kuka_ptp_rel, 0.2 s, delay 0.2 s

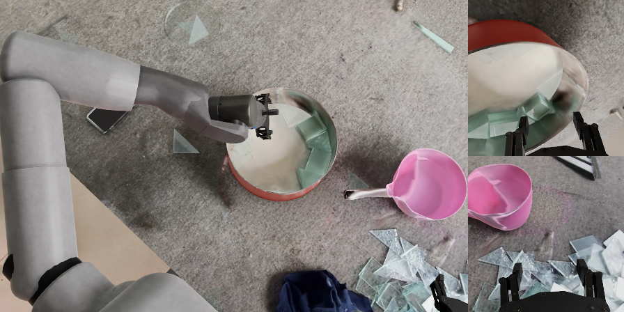R joints -6 17 23 -116 -8 54 48, 467 -320 146, 79 24 -57, 29 -96 0, 72. L joints -107 49 122 -105 84 -51 -22, 493 209 132, 45 0 -89, 67 66 34, 61. Camera 153 4 1080, 22 20 -95, 67 -74 0

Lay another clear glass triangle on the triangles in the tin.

L: PTP_REL {A1 -2.56, A2 5.91, A3 1.25, A4 -3.19, A5 -5.27, A6 2.97, A7 -1.77}
